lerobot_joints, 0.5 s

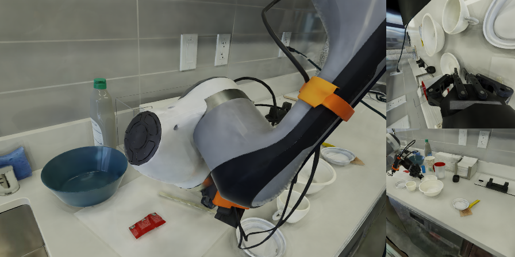R joints 13 29 18 -119 -58 107 60, 500 95 27, 11 -76 -64, -11 63 -77, 22. Camera 221 490 396, 66 -61 -44, -65 -76 6
{"j1.pos": 13.4, "j2.pos": 28.7, "j3.pos": 17.6, "j4.pos": -119.0, "j5.pos": -57.7, "j6.pos": 106.6, "j7.pos": 60.4, "grip.pos": 25}

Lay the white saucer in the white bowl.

{"j1.pos": 12.7, "j2.pos": 29.7, "j3.pos": 17.6, "j4.pos": -118.9, "j5.pos": -59.9, "j6.pos": 107.2, "j7.pos": 61.1, "grip.pos": 25}
